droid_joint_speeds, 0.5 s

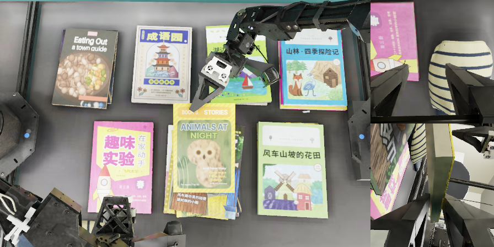R joints -33 32 15 -99 -83 -53, 47 -11 128, -84 50 -20, -23 1 97, 10. L joints -35 14 6 6 74 -36, -212 127 133, 12 0 -99, -99 1 -12, 36. Camera -169 0 809, 25 2 -97, 2 -100 -2

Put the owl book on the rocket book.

[0.17, 0.06, -0.40, 0.00, 0.12, 0.34, 1.00, 0.00, 0.00, -0.01, 0.00, 0.00, 0.00, 0.41]
